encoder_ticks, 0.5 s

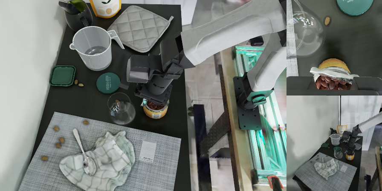R joints 7 97 61 -42 6 18, 295 34 56, 23 -7 -97, -20 -98 2, 19. Camera 325 349 703, 4 -46 -89, -100 -8 0
2131,3146,2743,1572,2113,2251,19

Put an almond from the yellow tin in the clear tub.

2126,3168,2756,1584,2101,2240,7
